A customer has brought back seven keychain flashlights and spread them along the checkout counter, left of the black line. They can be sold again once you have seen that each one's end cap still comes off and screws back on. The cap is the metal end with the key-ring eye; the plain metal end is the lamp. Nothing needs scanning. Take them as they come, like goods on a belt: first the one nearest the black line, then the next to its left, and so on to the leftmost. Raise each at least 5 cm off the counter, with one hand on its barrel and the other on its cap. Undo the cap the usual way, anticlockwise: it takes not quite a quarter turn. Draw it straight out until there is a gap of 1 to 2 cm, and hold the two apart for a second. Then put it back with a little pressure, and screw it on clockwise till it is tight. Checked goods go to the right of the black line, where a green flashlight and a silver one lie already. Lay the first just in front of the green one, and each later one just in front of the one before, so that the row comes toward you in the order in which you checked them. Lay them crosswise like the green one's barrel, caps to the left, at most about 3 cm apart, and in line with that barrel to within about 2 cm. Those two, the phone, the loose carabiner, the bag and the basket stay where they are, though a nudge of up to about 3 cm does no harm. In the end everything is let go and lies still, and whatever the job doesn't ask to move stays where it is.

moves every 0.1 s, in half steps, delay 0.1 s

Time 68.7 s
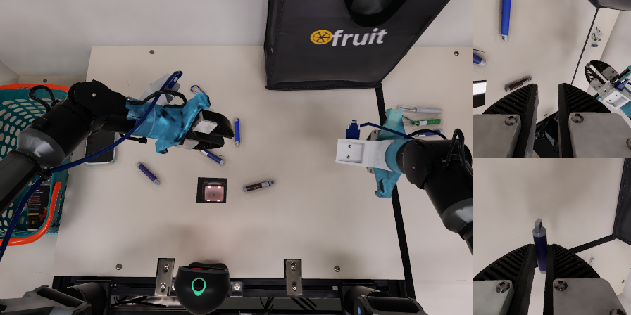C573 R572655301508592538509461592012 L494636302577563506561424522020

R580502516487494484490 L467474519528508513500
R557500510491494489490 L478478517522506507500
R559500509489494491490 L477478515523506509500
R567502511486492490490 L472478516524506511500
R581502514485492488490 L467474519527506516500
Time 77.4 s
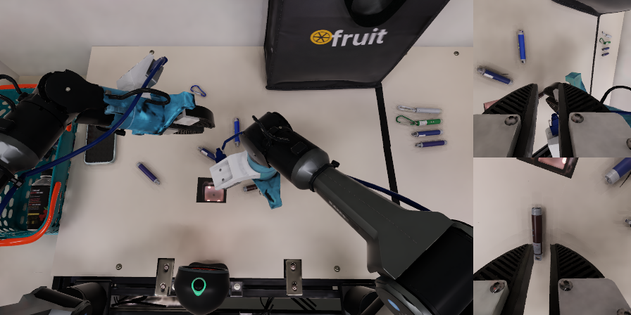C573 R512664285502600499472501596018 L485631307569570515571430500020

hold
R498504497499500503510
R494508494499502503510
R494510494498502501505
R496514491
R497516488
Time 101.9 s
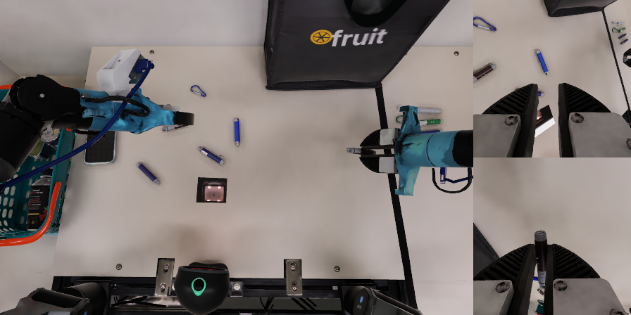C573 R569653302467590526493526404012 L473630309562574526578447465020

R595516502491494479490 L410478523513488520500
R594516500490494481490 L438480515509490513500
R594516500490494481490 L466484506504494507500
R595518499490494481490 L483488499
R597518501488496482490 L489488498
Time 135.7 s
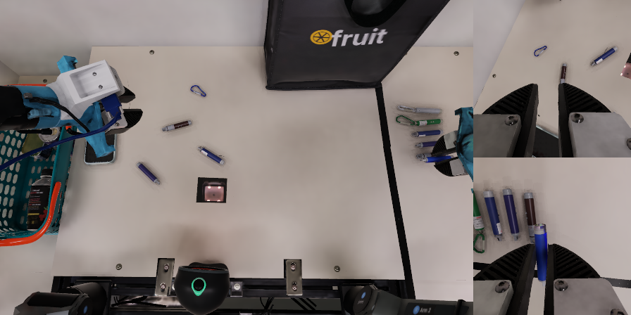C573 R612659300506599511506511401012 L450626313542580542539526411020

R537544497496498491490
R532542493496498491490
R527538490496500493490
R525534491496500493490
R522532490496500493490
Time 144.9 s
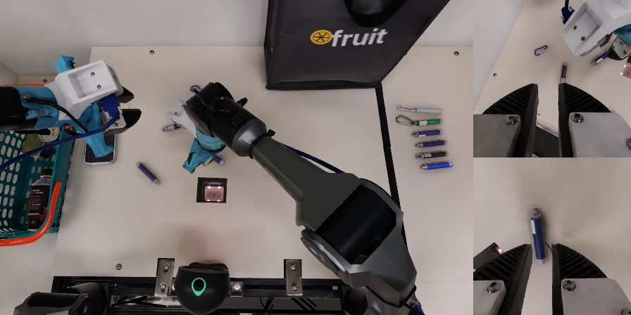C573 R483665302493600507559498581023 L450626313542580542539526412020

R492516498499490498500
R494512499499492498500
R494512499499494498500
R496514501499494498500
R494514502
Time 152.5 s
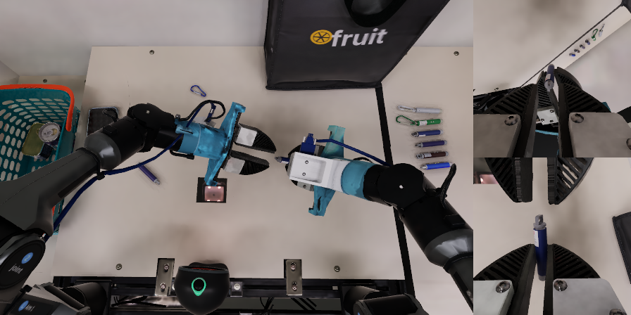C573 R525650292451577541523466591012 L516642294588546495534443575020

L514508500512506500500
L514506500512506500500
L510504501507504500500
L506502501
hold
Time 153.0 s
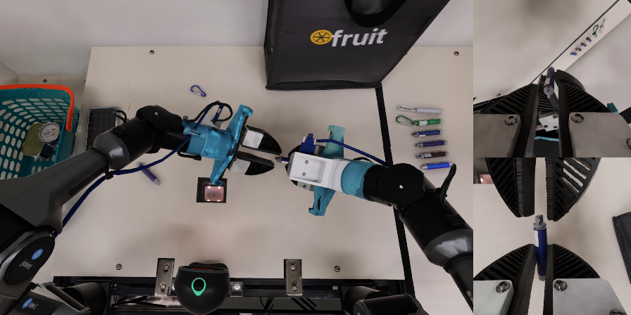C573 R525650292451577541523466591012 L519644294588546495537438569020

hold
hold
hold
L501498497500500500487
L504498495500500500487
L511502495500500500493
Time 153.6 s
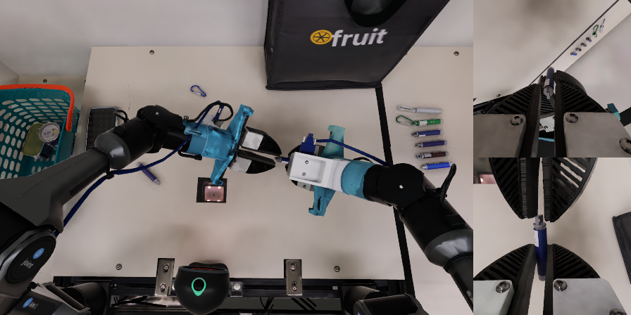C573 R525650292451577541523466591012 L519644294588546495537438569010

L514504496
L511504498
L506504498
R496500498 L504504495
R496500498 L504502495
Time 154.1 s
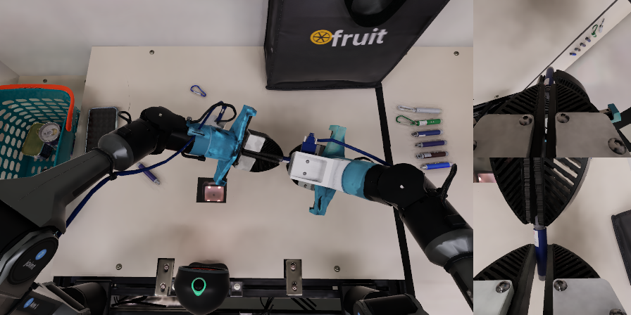C573 R525650292452577542523465591012 L521644294588546495536437569004

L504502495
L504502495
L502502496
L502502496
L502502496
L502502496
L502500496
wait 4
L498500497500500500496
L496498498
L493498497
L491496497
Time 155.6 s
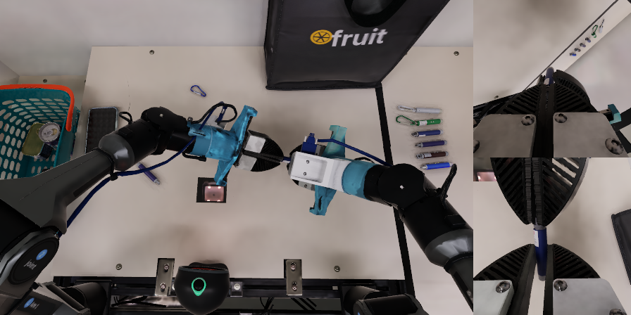C573 R526650293452577542523465591012 L521644294588546496536438569002

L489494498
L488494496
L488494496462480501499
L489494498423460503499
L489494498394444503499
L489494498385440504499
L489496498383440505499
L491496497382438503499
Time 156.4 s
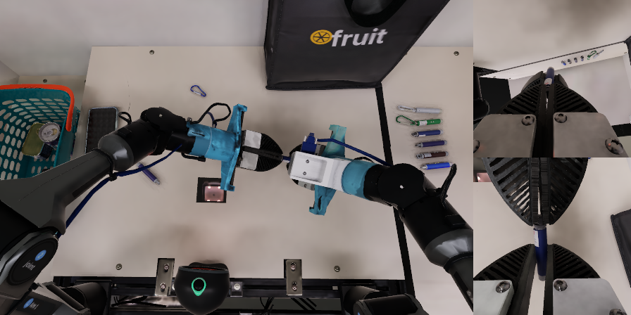C573 R526650293452577542523465591012 L520645295588547497510487599002

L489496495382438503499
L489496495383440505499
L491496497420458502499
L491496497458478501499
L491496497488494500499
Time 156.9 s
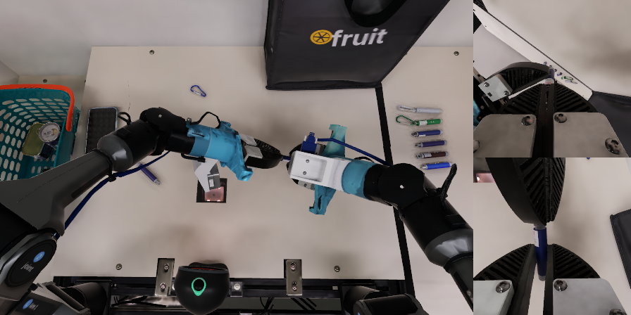C573 R525650293452577542524465591012 L520645295588548499472554580002

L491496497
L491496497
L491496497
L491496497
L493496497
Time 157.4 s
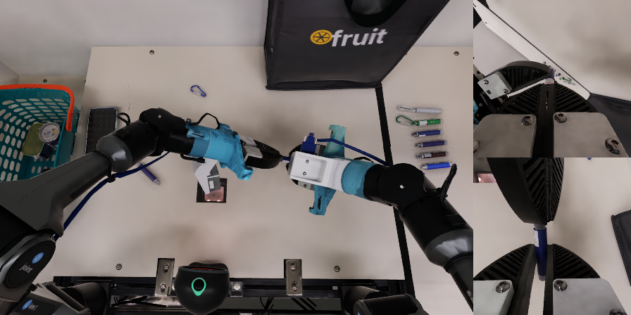C573 R525650292452577541523466591012 L520645294588548499471556577002

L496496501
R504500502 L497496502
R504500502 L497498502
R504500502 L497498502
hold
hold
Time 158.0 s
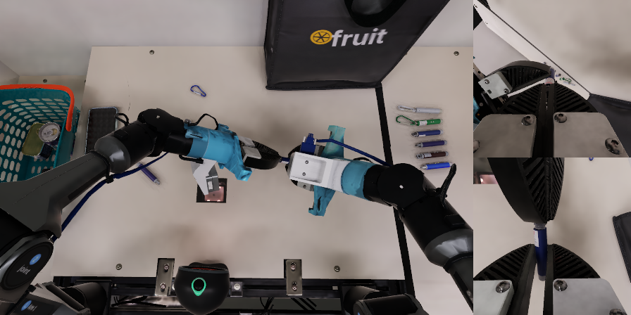C573 R525650292451577541523466591012 L519645294588548498471556577002

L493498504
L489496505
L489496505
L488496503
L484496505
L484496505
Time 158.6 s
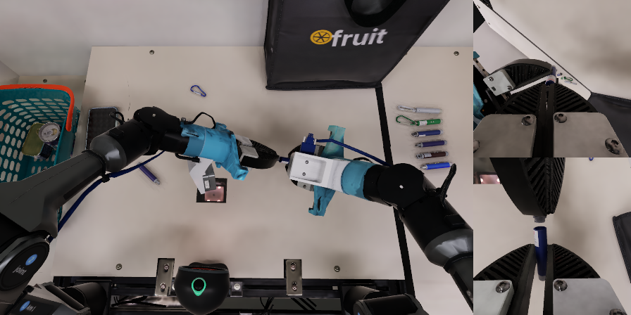C573 R525650292451577541523466591012 L518643294588547498472556578002

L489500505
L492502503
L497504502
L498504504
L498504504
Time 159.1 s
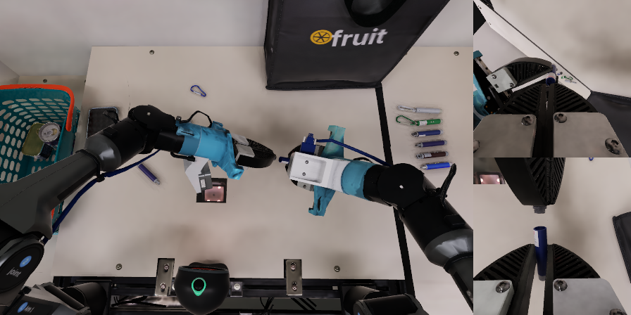C573 R525650292451577541523466591012 L516642294588547498472556578002

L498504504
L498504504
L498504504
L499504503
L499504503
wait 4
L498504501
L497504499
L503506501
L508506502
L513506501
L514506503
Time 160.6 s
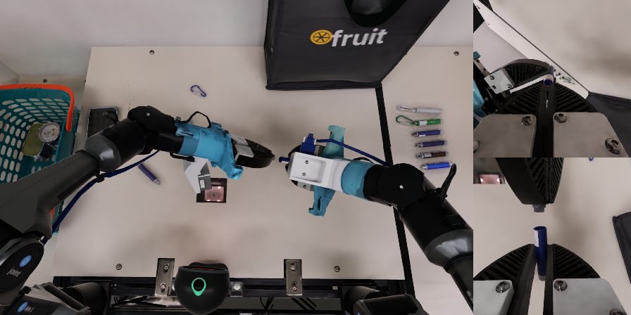C573 R525650292451577541523466591012 L516643294588548498471556577002

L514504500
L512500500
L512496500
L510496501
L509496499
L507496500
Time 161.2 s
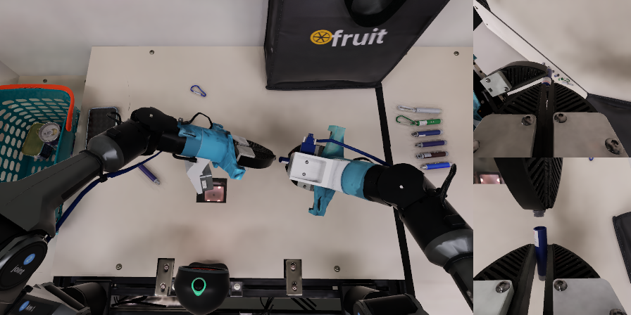C573 R525650292451577541523466591012 L517645294588548498470557577002

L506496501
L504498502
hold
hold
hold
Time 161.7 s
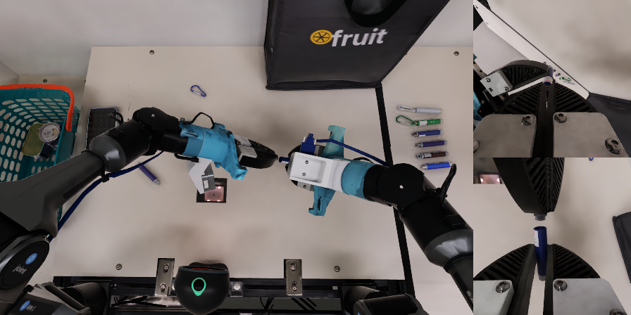C573 R525650292451577541523466591012 L517644294588548498471556577002

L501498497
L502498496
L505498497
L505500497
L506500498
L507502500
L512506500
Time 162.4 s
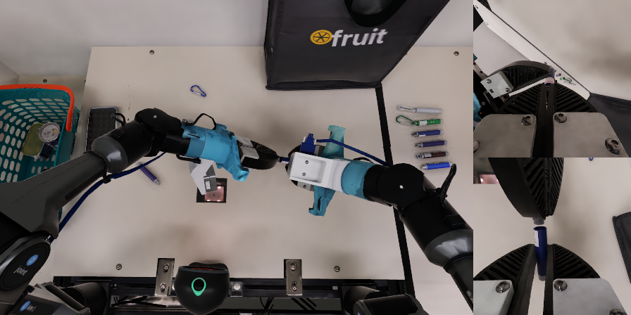C573 R525650292451577541523466591012 L518644294588548498471556578002

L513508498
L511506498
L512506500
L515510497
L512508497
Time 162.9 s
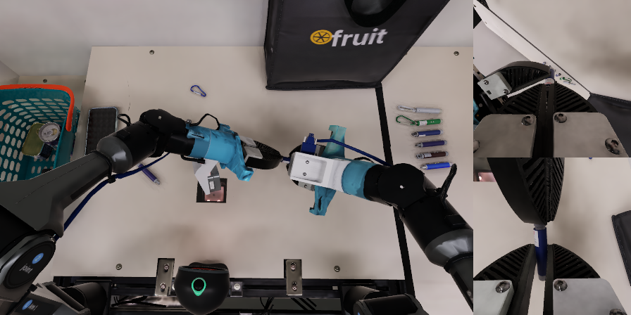C573 R526650293452577542523465591012 L520645294588547499471556578002

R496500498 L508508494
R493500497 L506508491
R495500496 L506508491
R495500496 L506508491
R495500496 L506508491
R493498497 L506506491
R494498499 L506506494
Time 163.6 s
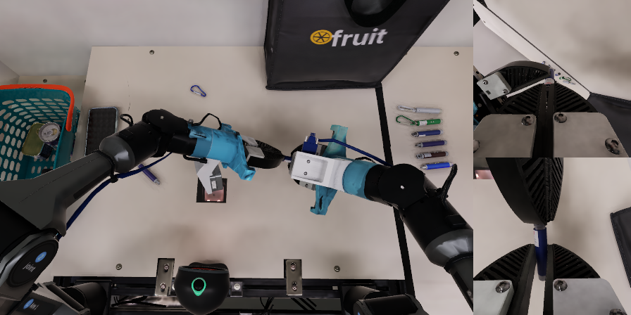C573 R526650293453578542523465591012 L521645295588547500471556578002

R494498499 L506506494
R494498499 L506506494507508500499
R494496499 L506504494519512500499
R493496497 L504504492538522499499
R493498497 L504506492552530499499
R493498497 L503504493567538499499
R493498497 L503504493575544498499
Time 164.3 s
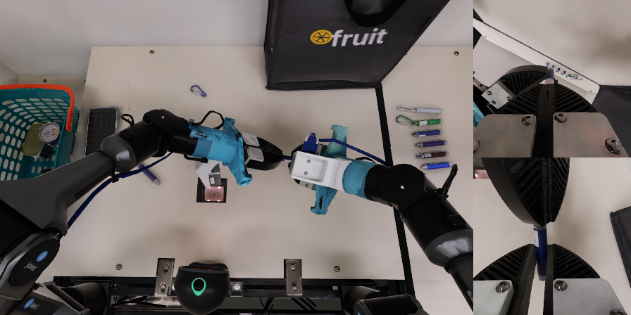C573 R527651293453577543524465590012 L521645295588547499481537591002

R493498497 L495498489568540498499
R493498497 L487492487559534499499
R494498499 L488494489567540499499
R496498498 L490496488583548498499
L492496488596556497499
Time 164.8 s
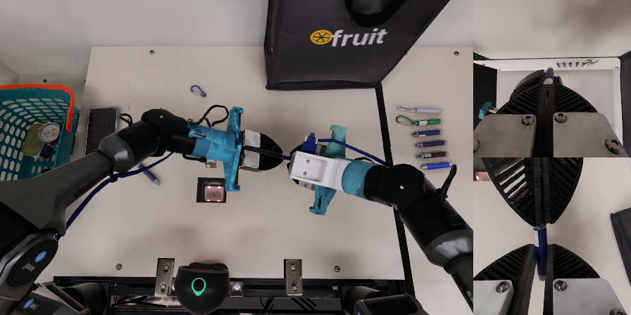C573 R526650293453577542524465591012 L521645295588547498507491599002

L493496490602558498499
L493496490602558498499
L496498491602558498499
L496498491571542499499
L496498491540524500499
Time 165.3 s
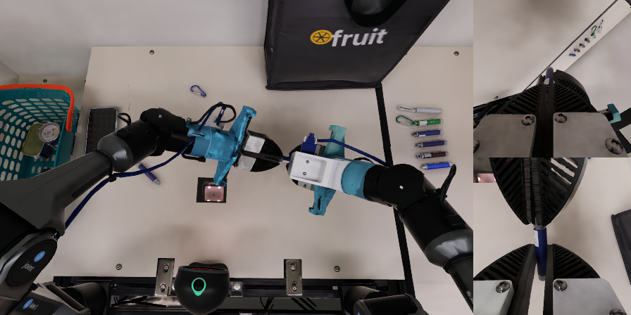C573 R525650293452577542524465591012 L521644294588547496539431562002

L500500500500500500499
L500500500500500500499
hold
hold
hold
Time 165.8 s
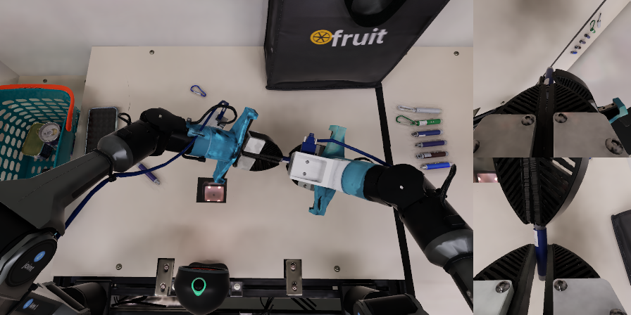C573 R525650293452577542524465591012 L521644294588547496539430560002

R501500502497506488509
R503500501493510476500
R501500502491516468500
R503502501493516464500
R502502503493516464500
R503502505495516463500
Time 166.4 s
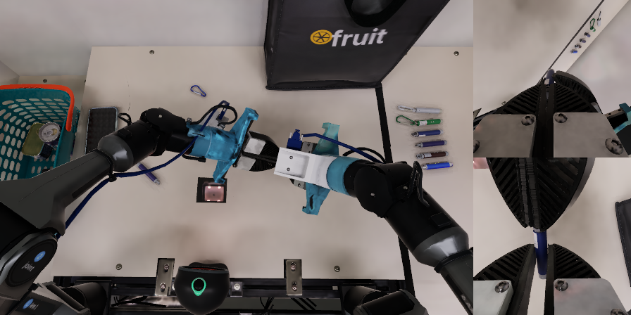C573 R526650292470587540523466591013 L521644294589546496540429558002

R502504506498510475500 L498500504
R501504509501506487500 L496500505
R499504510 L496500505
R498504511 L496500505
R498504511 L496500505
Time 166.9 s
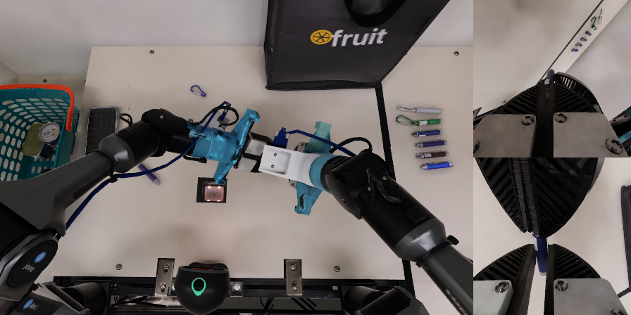C573 R527650291485591537524467591012 L521644293589546495540429558002

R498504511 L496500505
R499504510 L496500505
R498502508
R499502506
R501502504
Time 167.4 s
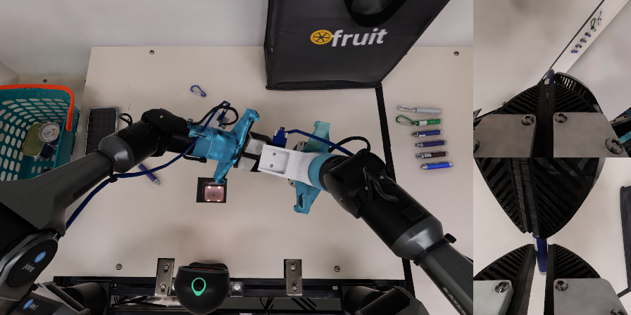C573 R526650292485591538523466591012 L521644294588547496540429558002

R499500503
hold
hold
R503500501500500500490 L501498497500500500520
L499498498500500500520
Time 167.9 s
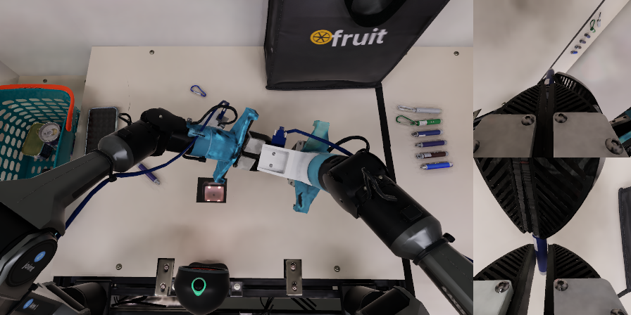C573 R526650292485591539523465591012 L521644294588547496540429559004

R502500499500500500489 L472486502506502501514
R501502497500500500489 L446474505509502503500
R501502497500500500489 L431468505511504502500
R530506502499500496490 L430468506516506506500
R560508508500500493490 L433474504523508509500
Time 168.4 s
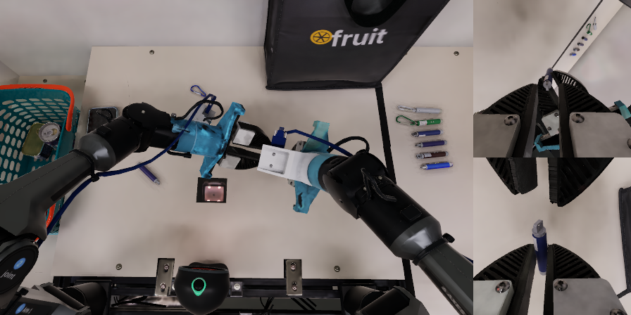C573 R526651292485591539523465591012 L513641297587549499541427555021

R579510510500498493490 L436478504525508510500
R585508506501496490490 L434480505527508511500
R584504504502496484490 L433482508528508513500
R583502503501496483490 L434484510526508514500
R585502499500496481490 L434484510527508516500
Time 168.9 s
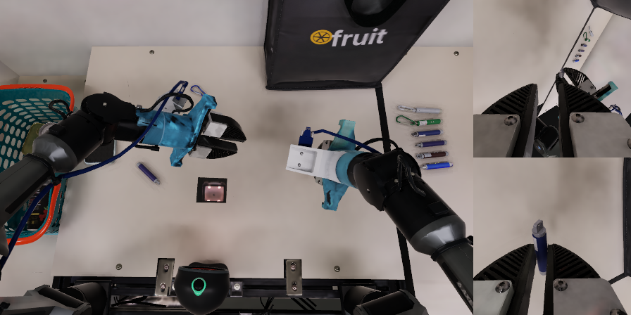C573 R542654294491592538519464591012 L499636300583555506549422540021

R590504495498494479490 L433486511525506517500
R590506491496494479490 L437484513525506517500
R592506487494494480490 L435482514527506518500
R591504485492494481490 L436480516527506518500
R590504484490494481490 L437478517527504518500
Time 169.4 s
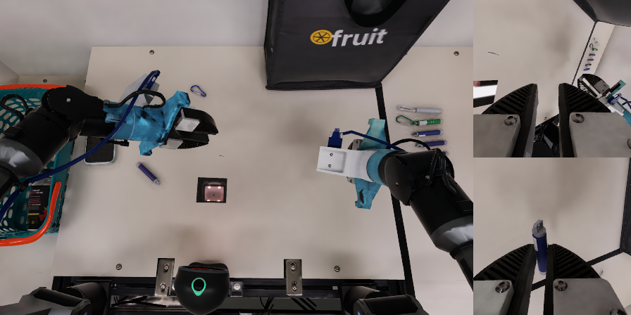C573 R562655294503593537512463592012 L484634304575564514560424525021

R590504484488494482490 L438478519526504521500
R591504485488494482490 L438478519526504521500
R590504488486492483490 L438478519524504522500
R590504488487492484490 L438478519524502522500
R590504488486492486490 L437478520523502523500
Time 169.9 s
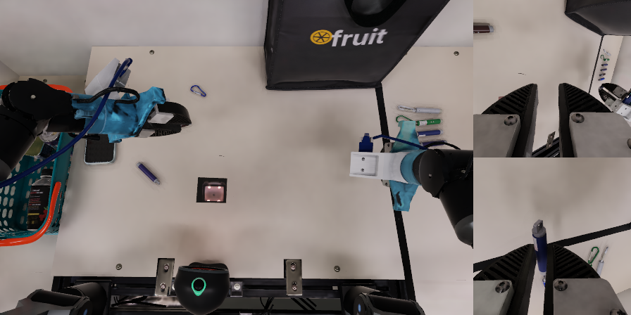C573 R579656292512594532505467594012 L472631308567571524570430514021

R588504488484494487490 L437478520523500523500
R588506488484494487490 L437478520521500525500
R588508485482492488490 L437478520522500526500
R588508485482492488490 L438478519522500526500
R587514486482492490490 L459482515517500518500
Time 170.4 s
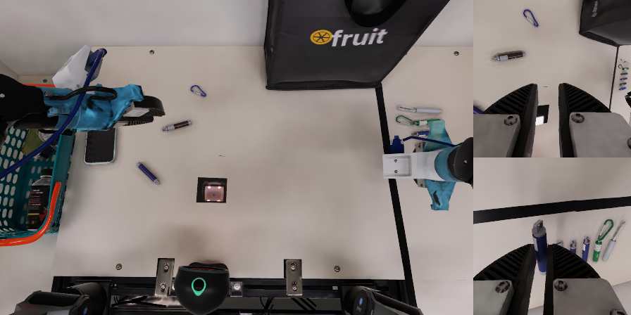C573 R597657291519595525498475597012 L459628312554577533581441506021

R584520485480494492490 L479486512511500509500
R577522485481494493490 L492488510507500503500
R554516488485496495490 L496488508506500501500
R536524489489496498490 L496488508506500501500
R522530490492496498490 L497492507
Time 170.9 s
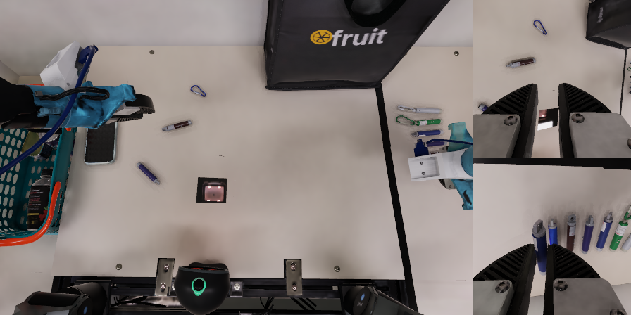C573 R612661290523596517494484599012 L456627313550579536584445503021

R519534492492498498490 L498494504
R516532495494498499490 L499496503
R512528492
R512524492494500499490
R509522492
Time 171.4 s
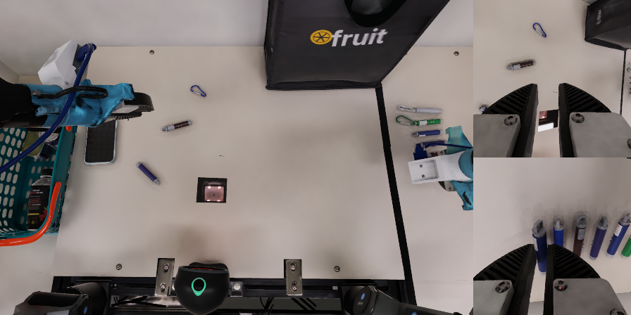C573 R615666289524596514492487599012 L455626313550578537584445502021

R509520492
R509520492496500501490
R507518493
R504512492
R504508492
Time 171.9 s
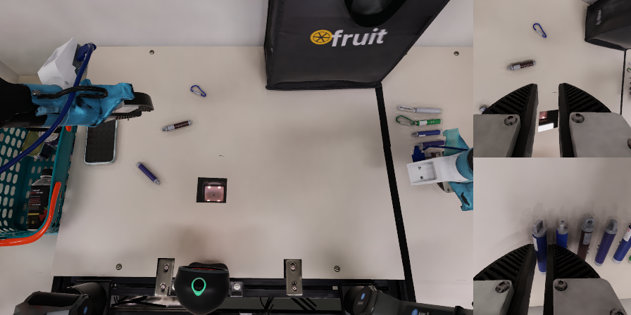C573 R616669289524596513491489599012 L455626313550578537584445502021

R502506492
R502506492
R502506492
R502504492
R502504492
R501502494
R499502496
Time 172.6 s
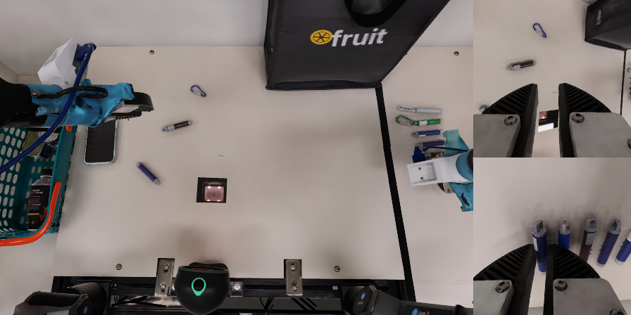C573 R617670289524596512491489599012 L455626313550578537584445502021

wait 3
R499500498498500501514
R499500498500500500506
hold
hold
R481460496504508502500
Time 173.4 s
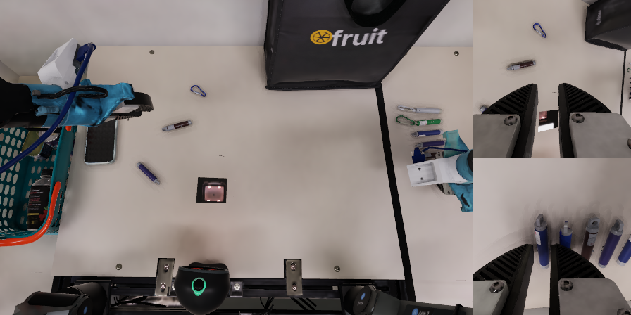C573 R617670288524596512491490599018 L455626313550578537584445502021

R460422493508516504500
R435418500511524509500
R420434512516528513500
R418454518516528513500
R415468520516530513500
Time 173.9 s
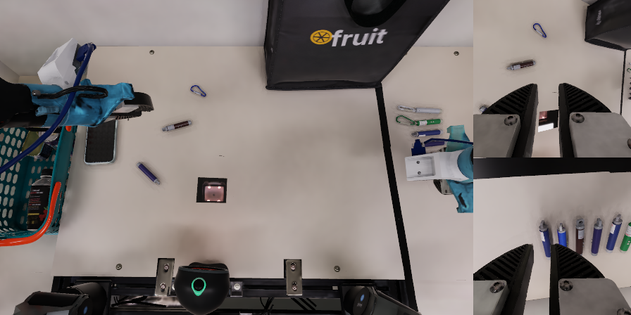C573 R606659288521597514505485599018 L455626313550578537584445503021

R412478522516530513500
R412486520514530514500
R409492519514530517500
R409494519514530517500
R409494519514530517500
